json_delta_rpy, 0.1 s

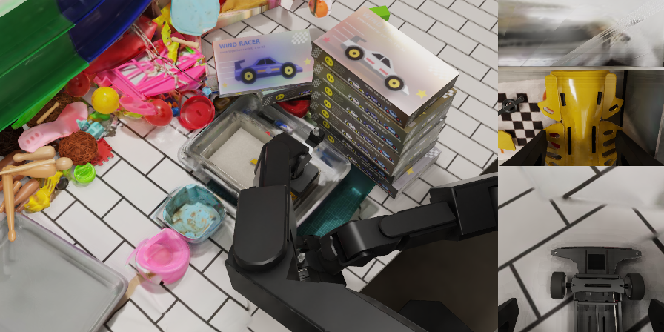R 347 124 26, 27 58 -77, 90 -44 -1, 95. L 516 -29 26, 3 -17 -98, -99 -14 0, 50. Camera 122 459 1151, 38 -34 -86, -67 -74 0

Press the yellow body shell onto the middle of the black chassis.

{"right": {"position": {"x": 1.8, "y": 2.5, "z": -2.7}, "grip": 0.96}, "left": {"grip": 0.51}}
